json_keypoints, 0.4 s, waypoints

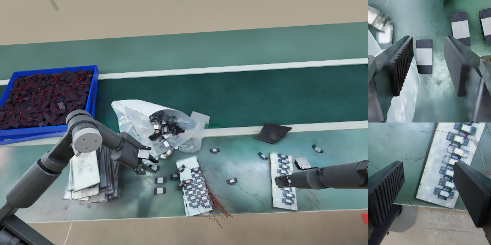R 461 -276 115, 21 3 -98, 17 -98 0, 49. L 520 165 44, -3 -37 -93, -100 9 0, 31. Camera 297 8 753, 50 6 -86, 3 -100 -5
{"right": {"points": [436.1, -280.2, 232.7, 455.2, -242.1, 115.3, 467.2, -309.8, 115.5]}, "left": {"points": [524.2, 210.2, 154.8, 494.7, 167.6, 43.6, 545.8, 162.9, 43.6]}}

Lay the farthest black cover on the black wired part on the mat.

{"right": {"points": [436.0, -280.3, 232.6, 455.0, -241.4, 115.3, 467.2, -310.8, 115.4]}, "left": {"points": [529.7, 198.9, 129.7, 499.4, 156.3, 18.5, 552.0, 151.5, 18.6]}}
